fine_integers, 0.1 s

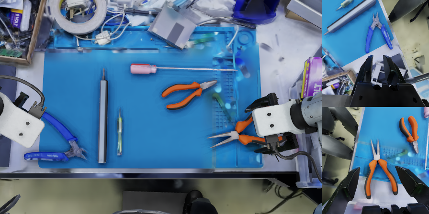R 258 -198 47, -14 55 -82, 98 21 -2, 76. L 240 250 93, -13 -23 -97, -88 47 1, 21. Camera 141 5 847, 19 -1 -98, 4 -100 2
25818,-19767,4713,-16456,-20267,-4893,7632,23982,25005,9320,15025,-24844,1849,2124

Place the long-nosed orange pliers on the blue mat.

26323,-19507,4505,-15973,-21113,-4605,7604,24009,25033,9314,15058,-24829,1870,2219
